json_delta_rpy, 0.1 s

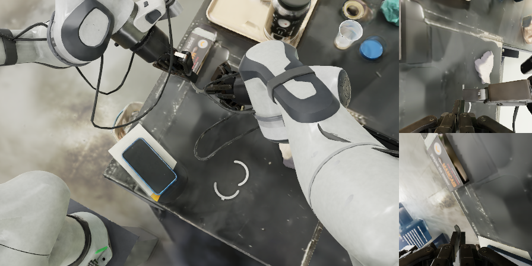R 476 119 159, -6 70 -71, -45 -65 -61, 7. L 474 167 188, 6 -70 -71, 6 -71 71, 3. Camera 159 -15 1009, 23 12 -97, 46 -89 0

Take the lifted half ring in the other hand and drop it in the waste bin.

{"right": {"grip": 0.31}, "left": {"position": {"x": 0.1, "y": -0.3, "z": 0.3}, "grip": 0.00}}
